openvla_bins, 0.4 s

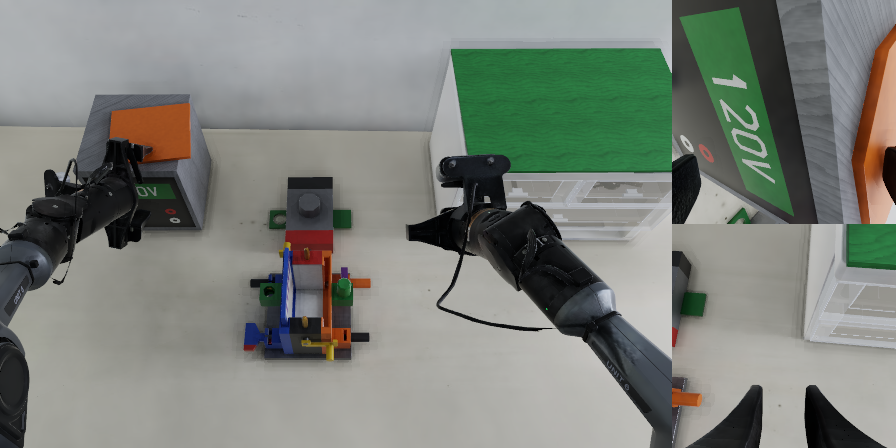R 167 0 747, -5 -8 100, 100 -5 5, 22. L -306 -65 850, 15 -33 93, 15 -92 -35, 99. Camera 865, 0 -51 -86

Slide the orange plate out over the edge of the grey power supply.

128 128 128 128 128 128 56 137 130 127 129 128 128 254
